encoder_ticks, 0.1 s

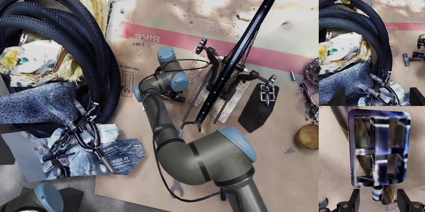R joints -52 -170 -43 -78 91 -35, 663 -24 66, -28 -19 -94, 92 -32 -21, 53. L joints -47 -53 -110 -86 71 39, 375 434 752, 49 -1 -87, 0 -100 1, 87. Camera 381 -141 1217, 17 17 -97, 26 -96 -12
1457,112,1559,1157,3089,1651,53,1517,1444,800,1071,2856,2497,87

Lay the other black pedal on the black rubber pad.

1457,107,1553,1168,3090,1652,53,1517,1444,800,1071,2856,2497,87
